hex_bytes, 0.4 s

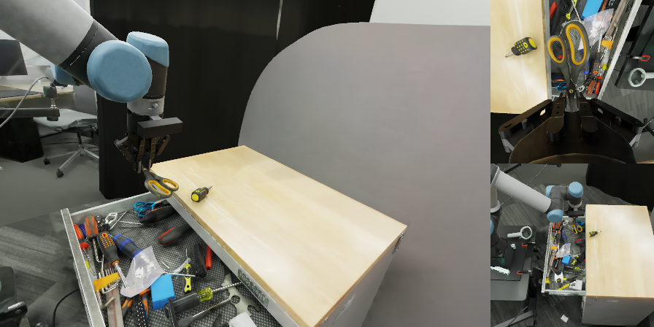R -239 279 566, -18 97 16, -67 0 -74, 18. Camera 390, 4 41 91, 100 -9 0

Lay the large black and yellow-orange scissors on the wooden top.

C491F782981F97A959FEF
